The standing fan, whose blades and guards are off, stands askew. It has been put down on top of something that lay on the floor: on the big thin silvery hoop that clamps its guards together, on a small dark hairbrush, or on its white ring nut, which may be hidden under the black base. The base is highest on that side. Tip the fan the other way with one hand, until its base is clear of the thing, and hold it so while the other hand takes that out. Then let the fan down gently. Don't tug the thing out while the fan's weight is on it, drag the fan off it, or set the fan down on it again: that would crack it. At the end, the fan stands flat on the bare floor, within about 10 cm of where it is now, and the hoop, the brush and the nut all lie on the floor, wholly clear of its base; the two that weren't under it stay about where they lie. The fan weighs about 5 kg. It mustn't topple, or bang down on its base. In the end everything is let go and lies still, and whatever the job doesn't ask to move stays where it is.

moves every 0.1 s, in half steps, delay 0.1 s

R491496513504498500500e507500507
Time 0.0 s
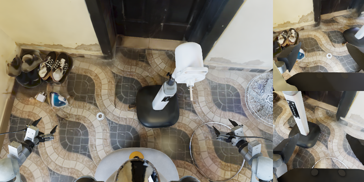C573 R610778291468560573592500539092e609734149 L386774293530558576592503462092e390743150

R469484548512492501500e529498525
R434468590521484504500e557496554
R399454620529480507500e576496580
R371440636535478510500e584492601
R351432634536480516500e585488621
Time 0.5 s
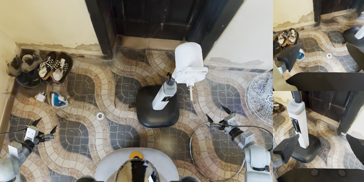C573 R597770311460545580588495547092e619733160 L386774293530558576592503462092e390743150

R345430621531482523500e578484632
R349436600525486527500e564480635
R364446580519492526500e549478629
R388464559511496525500e534478615
R414476540506498519500e521482590
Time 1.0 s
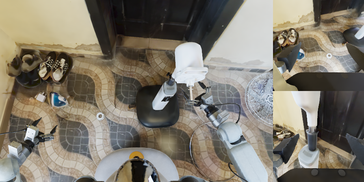C573 R563753338446514583584500554092e636729190 L386774293530558576592503462092e390743150

R448492522501498512500e510488555
R475498507e505496524
R496500500
hold
hold
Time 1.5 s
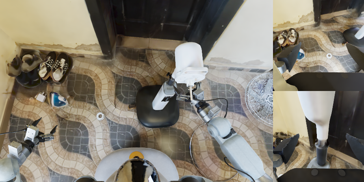C573 R553750342444509583583505555092e638727202 L386774293530558576592503462092e390743150

hold
R493502511500502500473
R486504520500500500473
R479502525500498500478
R485504528500500500492
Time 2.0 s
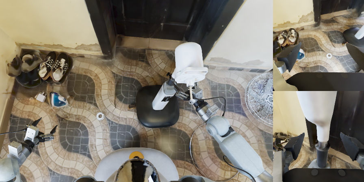C573 R552751345445509583583505555070e639726205 L386774293530558576592503462092e390743150

R485502526
R488504520
R488504520500500500482
R485504524500500500482
R483506526500500498486
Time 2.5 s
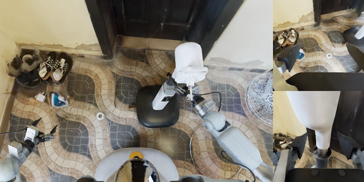C573 R548751350445509583583505555057e639724214 L386774293530558576592503462092e390743150

R486506522500500498495
R493504511498500500461
R498504502498500500462
R500502500500500500470
R498500498500500500481
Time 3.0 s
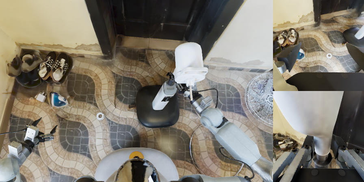C573 R547752354445509583584505555030e639723219 L386774293530558576592503462092e390743150

R498500498500500500481
R496500498500500500481
R500504500499500506490
R504510502499500510490
R511514505497502512490
R517516508495504511490
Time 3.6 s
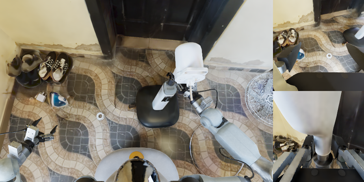C573 R547752354445506583583509555030e639723220 L386774293530558576592503462092e390743150

R527514507497504506490
R535512506496504504490
R543512507496506504490
R548510511496506504490
R548510511496506504490
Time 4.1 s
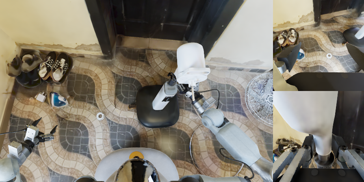C573 R548751353443504582582514556031e639723219 L386774293530558576592503462092e390743150

R546510511496508502490
R544512511496508502490
R542512511498506502490
R540512511498506502490
R539512510496506502490
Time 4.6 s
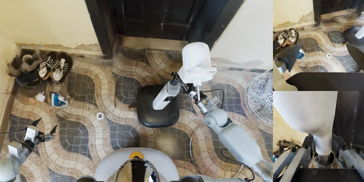C573 R553751354443502582581516556031e639723216 L386774293530558576592503462092e390743150

R539512510496506502490
R537512510496508500490
R535512510496506500490
R537512510496506500490
R537512510496508502490
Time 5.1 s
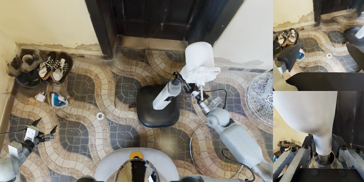C573 R555750354443501582581518556031e639724215 L386774293530558576592503462092e390743150

R535512510498508500490
R537512510498506500490
R539512510496506502490
R539512510496508502490
R537512510496508502490
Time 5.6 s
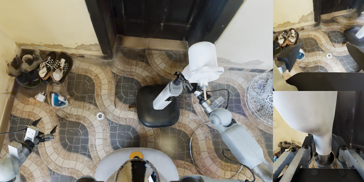C573 R558750354443500582580519556031e639724214 L386774293530558576592503462092e390743150

R533512510498506500490
R531514510498506500490
R527514509498506500490
R525514509496506500490
R525514509496506498490
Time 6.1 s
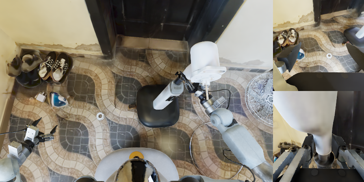C573 R559750354443500582580519556031e639724213 L386774293530558576592503462092e390743150

R525514509496506498490
R525514507496506500490
R525514507498506500490
R525514507498506500490
R525514507496506498490
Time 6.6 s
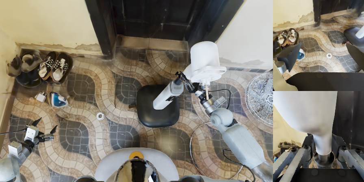C573 R559750354443500582580519556031e639724213 L386774293530558576592503462092e390743150

R523514507496506498490
R523514507496506500490
R525514507498506500490
R525514507498506500490
R523514507496506500490
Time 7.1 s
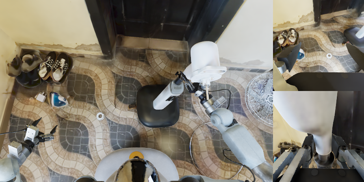C573 R559750354443500582581519556031e639724213 L386774293530558576592503462092e390743150

R523514507496506498490
R523514507496506498490
R523514507496506500490
R523514507498506500490
R523514507498506500490
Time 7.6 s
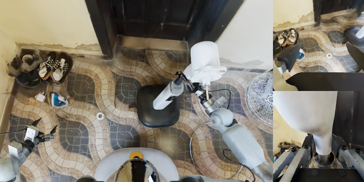C573 R559750354443500582581519556031e639724213 L386774293530558576592503462092e390743150

R523514507496506498490
R523514507496506498490
R523514507496506498490
R523514507498506500490
R523514507498506500490
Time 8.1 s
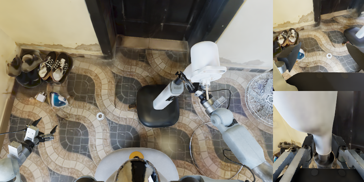C573 R559750354443500582581519556031e639724213 L386774293530558576592503462092e390743150

R523514507496506500490
R523514507496506498490
R523514507496506498490
R523514507498506500490
R523514507498506500490
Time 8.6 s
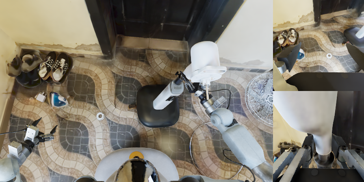C573 R559750354443500582581519556031e639724213 L386774293530558576592503462092e390743150

R523514507496506498490
R521514508496506498490
R523514507496506500490
R523514507498506500490
R523514507498506500490
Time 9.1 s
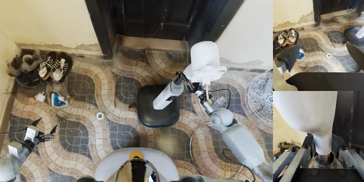C573 R559750354443500582581519556031e639724213 L386774293530558576592503462092e390743150

R523514507496506498490
R523514507496506498490
R523514507496506500490
R523514507498506500490
R523514507498506500490
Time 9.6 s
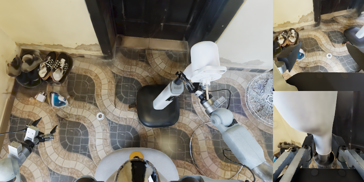C573 R559750354443500582581519556031e639724213 L386774293530558576592503462092e390743150

R523514507496506498490
R523514507496504498490
R523514507496506500490
R523514507498506500490
R523514507498506500490
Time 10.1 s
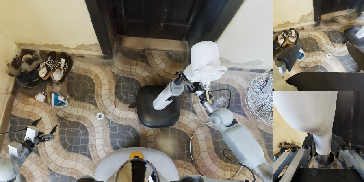C573 R559750354443500582581519556031e639724213 L386774293530558576592503462092e390743150

R521514508496506498490
R521514508496506498490
R521514508496506500490
R523514507498506500490
R523514507498506500490
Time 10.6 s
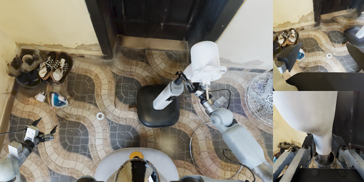C573 R559750354443500582581519556031e639724213 L386774293530558576592503462092e390743150

R521514508496506498490
R521514508496504498490
R521514508
R523514507498506500490
R523514507498506500490
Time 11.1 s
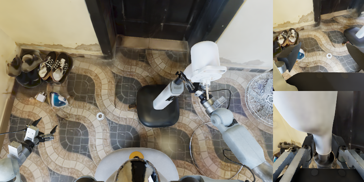C573 R559750354443500582581519556031e639724213 L386774293530558576592503462092e390743150

R521514508496506500490
R521514508496506498490
R521514508496506498490
R521514508496506500490
R523514507
